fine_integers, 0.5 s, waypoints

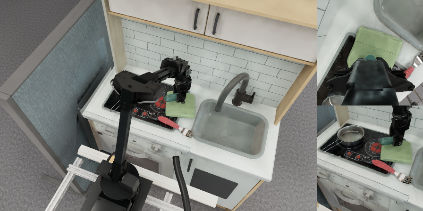R 357 -41 108, 1 0 -100, -81 -58 -1, 24. Camera -183 -186 859, 52 21 -82, 38 -92 0
35746,-4100,10833,-27873,14347,-80,2383

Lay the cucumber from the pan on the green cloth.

35690,-5808,9135,-27715,14703,19,1194
